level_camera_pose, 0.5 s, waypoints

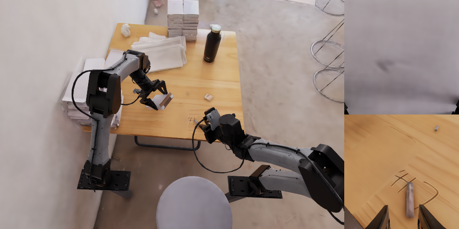R 144 790 382, -50 58 64, 79 1 61, 29. L -51 778 497, 61 69 -40, 54 2 84, 86. Camera 867, 0 88 48, 100 0 0
R536697345450558564579501561029 L487694374561569460554502584086

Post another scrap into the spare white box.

R539705347453560565581500558030 L487695374560569460554502584084
